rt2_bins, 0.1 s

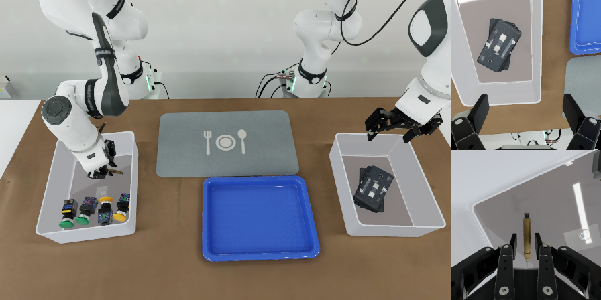R 512 -386 18, -14 4 -99, 95 -27 -15, 30. L 601 399 281, -10 -1 -100, -10 -99 2, 88. Camera 1037 -33 853, -58 3 -81, 3 100 2

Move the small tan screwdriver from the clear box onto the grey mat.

0 128 128 129 128 128 128 167 128 128 128 128 128 128 0
